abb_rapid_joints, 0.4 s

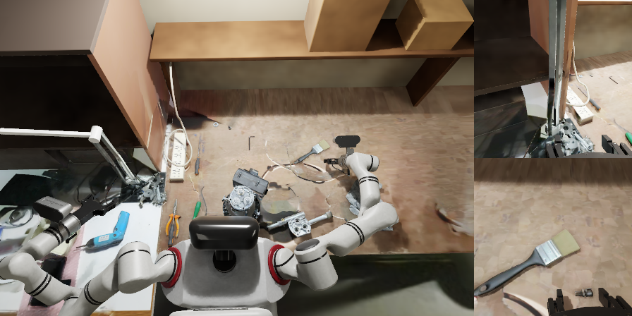R joints 31 66 -109 -51 -99 -55 167, 480 -479 42, 48 1 -88, 4 -100 1, 55. L joints 24 -80 18 103 72 106 -143, 234 423 267, 74 -30 -60, -37 -93 1, 63. Camera -101 -35 1204, 46 0 -89, -2 -100 -1
T_ROB_R: MoveAbsJ [31.4,66.2,-108.5,-50.8,-99.1,-55.3,166.7], vmax, fine, tool0;
T_ROB_R: g_MoveTo 55.3;
T_ROB_L: MoveAbsJ [24.0,-80.2,18.3,102.8,72.2,105.8,-143.5], vmax, fine, tool0;
T_ROB_L: g_MoveTo 62.8;

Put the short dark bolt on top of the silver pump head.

T_ROB_R: MoveAbsJ [33.4,67.0,-106.0,-41.5,-94.0,-57.8,153.2], vmax, fine, tool0;
T_ROB_R: g_MoveTo 55.6;
